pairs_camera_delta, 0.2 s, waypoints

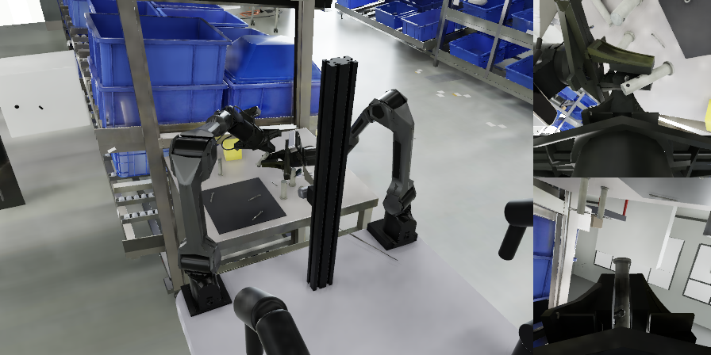R -3 -53 1414, -98 8 18, -6 72 -69, 13. L 10 -91 1404, 56 33 76, -83 22 51, 0. Camera 870, 0 -83 -56

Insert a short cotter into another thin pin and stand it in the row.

R: position x=-1 y=+5 z=-6 rotation rx=+0.7 ry=-1.3 rz=-1.1 grip=-13 | L: position x=-5 y=-4 z=+3 rotation rx=+0.6 ry=-1.1 rz=-0.8 grip=+1
